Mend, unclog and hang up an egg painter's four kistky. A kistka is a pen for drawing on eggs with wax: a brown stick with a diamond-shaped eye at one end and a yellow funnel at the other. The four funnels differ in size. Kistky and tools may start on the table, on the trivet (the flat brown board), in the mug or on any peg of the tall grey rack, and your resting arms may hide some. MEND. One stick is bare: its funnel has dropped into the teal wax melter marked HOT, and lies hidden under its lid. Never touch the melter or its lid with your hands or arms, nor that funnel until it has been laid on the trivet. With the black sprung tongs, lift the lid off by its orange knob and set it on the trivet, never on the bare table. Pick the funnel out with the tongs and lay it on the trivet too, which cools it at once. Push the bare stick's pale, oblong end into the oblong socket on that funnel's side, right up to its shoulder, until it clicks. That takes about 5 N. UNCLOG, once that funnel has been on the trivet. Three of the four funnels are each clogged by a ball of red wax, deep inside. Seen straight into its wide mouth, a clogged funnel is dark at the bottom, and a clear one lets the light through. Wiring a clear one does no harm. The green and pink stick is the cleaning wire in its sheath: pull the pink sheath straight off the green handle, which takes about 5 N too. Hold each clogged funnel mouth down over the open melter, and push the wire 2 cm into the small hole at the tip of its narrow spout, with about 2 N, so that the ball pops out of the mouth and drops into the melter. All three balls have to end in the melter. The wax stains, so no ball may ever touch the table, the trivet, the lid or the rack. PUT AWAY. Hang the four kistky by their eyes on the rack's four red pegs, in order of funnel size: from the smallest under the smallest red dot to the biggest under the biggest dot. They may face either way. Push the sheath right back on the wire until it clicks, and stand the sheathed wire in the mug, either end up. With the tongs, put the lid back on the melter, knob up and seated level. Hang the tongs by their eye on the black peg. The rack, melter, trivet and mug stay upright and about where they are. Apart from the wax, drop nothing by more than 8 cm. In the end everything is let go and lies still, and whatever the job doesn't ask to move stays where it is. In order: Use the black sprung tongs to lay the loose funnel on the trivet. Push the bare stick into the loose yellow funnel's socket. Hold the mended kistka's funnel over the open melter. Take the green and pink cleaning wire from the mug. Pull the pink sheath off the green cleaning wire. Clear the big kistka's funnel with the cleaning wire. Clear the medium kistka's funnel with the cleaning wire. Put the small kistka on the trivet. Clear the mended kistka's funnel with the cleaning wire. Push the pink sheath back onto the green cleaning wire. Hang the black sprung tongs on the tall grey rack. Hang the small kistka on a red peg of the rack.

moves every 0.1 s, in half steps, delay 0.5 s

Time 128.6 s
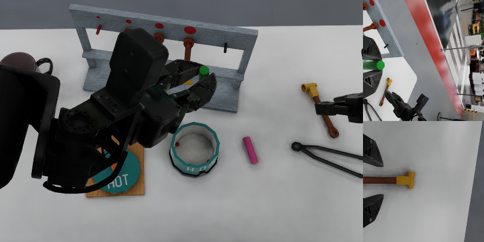C566 R593713361477585547594507532049e613615258 L514628330560545566574500433015e398616264

R498498504500500500460
R498500500500500500460
R498502496500500500478
R498502496500500500489
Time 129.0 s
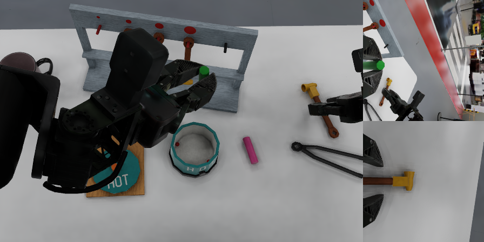C566 R593716363478585547594507532045e610618260 L514628330560545566574500433015e398616264

R500502496498500500489
R500502498498500500489
R500486498
R500472498
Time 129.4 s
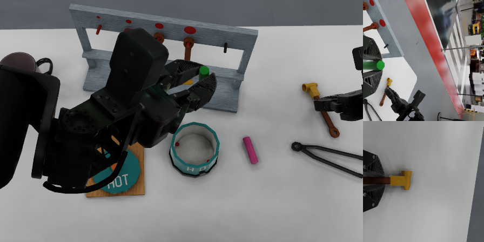C566 R593715364478585548594507532013e610617261 L514628330560545566574500433015e398616264

R496450500506498497490
R493432507510498495490
R478446496517490488490
R465462489525486484490
